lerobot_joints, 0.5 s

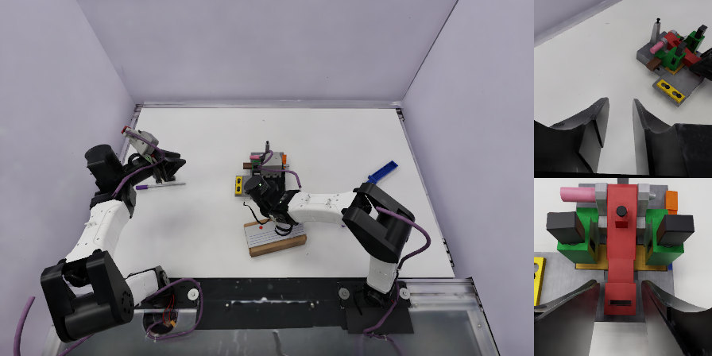R joints 55 108 60 6 47 31, 342 0 69, 89 1 -46, 1 -100 0, 43. L joints 16 69 38 15 62 14, 342 261 208, 69 -71 -15, -71 -70 0, 28. Camera -109 13 853, 51 -1 -86, -1 -100 1
{"right_j1.pos": 55.1, "right_j2.pos": 108.3, "right_j3.pos": 60.5, "right_j4.pos": 6.2, "right_j5.pos": 46.9, "right_j6.pos": 30.6, "right_grip.pos": 47, "left_j1.pos": 16.5, "left_j2.pos": 69.3, "left_j3.pos": 38.1, "left_j4.pos": 15.4, "left_j5.pos": 61.8, "left_j6.pos": 14.1, "left_grip.pos": 31}

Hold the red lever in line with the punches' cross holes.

{"right_j1.pos": 55.1, "right_j2.pos": 108.4, "right_j3.pos": 60.5, "right_j4.pos": 6.3, "right_j5.pos": 46.8, "right_j6.pos": 30.6, "right_grip.pos": 0, "left_j1.pos": 16.5, "left_j2.pos": 69.3, "left_j3.pos": 38.1, "left_j4.pos": 15.4, "left_j5.pos": 61.8, "left_j6.pos": 14.1, "left_grip.pos": 31}
